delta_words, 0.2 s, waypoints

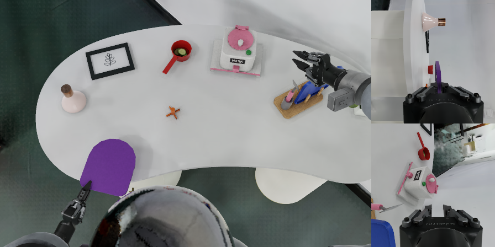R 312 914 591, -48 48 73, -13 -87 48, 24. L -281 1082 263, 37 2 93, 0 -100 2, 9. Camera 1143, 0 92 39, 100 0 0

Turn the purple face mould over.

R left 14 up 4 away 4 tipnear 2 tipright 1 open 1 L right 22 up 28 away 4 cw 4 close 9
